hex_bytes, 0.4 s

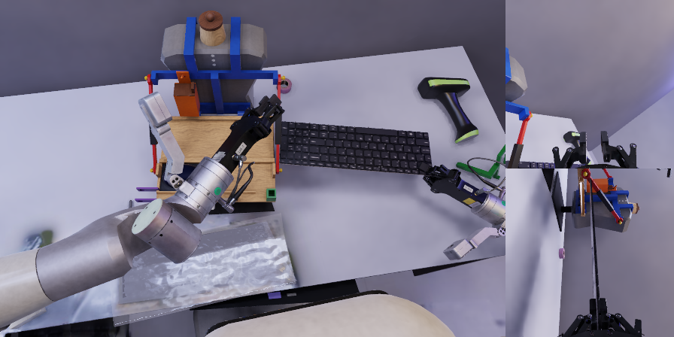R 385 726 306, -82 -3 57, 1 -100 -2, 4. L 26 486 320, 57 -3 82, 51 -76 -39, 19. Camera 848, 0 92 39, 100 0 0

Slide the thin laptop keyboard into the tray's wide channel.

7F778E85785F82A7F1FFF801801800800800800B89
